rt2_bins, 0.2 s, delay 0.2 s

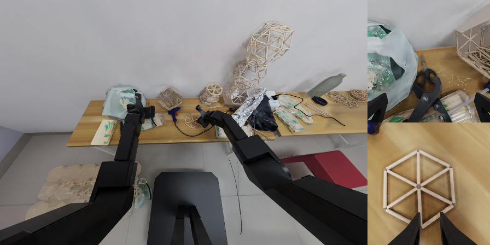R 590 -83 41, 39 43 -82, 76 -65 2, 22. L 617 268 157, 85 7 -51, 1 -99 -13, 99. Base. Camera 217 24 659, 50 0 -87, 0 -100 0

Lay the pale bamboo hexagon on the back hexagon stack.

0 129 128 126 127 130 129 198 128 128 128 128 128 128 2 128 128 128
